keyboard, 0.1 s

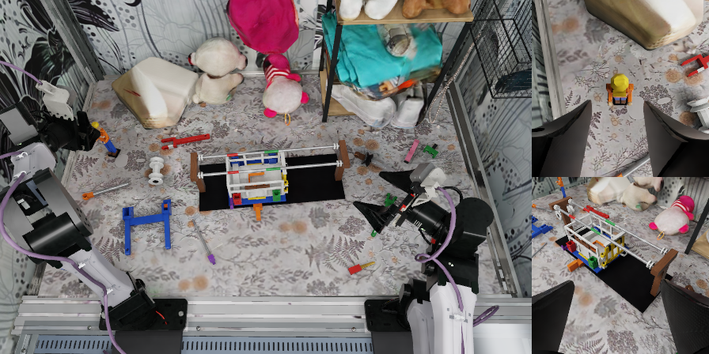R 199 730 374, -74 0 67, 67 0 74, 89. L -494 808 599, 22 48 85, 97 1 -26, 53. Camera 963, -3 87 49, 100 3 0

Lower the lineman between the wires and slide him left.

L> d1 f5 w3 x1
